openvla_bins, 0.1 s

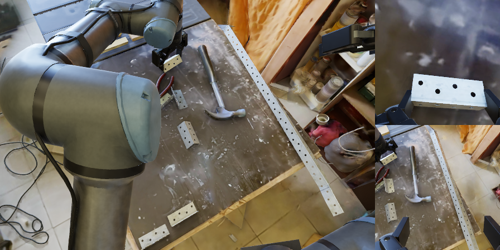R 275 -131 460, -11 -6 99, 99 -7 10, 87. L -63 -229 963, -6 44 89, 70 -62 35, 83. Camera 779, 6 -44 -90

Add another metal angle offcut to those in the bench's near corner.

128 128 128 128 128 128 255 128 124 120 128 128 128 124
